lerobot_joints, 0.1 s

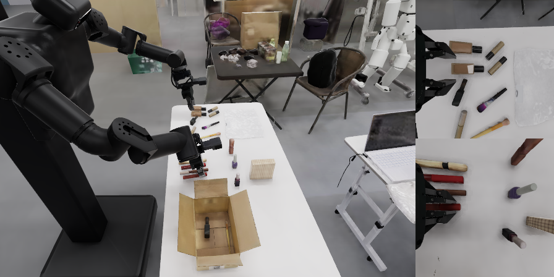R joints -54 -16 83 -61 -107 37 -46, 468 -50 29, 24 4 -97, 18 -98 0, 16. L joints -23 60 -34 -81 72 60 10, 404 453 69, 24 -2 -97, -6 -100 0, 47. Camera 492 -793 860, 0 77 -64, 100 -1 0
{"right_j1.pos": -53.8, "right_j2.pos": -16.2, "right_j3.pos": 83.1, "right_j4.pos": -61.1, "right_j5.pos": -106.8, "right_j6.pos": 36.8, "right_j7.pos": -46.4, "right_grip.pos": 15, "left_j1.pos": -22.7, "left_j2.pos": 60.4, "left_j3.pos": -34.1, "left_j4.pos": -80.7, "left_j5.pos": 72.1, "left_j6.pos": 59.8, "left_j7.pos": 9.7, "left_grip.pos": 44}

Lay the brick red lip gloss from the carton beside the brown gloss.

{"right_j1.pos": -53.3, "right_j2.pos": -15.4, "right_j3.pos": 83.6, "right_j4.pos": -59.3, "right_j5.pos": -106.1, "right_j6.pos": 36.4, "right_j7.pos": -45.1, "right_grip.pos": 0, "left_j1.pos": -22.7, "left_j2.pos": 60.4, "left_j3.pos": -34.1, "left_j4.pos": -80.7, "left_j5.pos": 72.1, "left_j6.pos": 59.8, "left_j7.pos": 9.7, "left_grip.pos": 44}
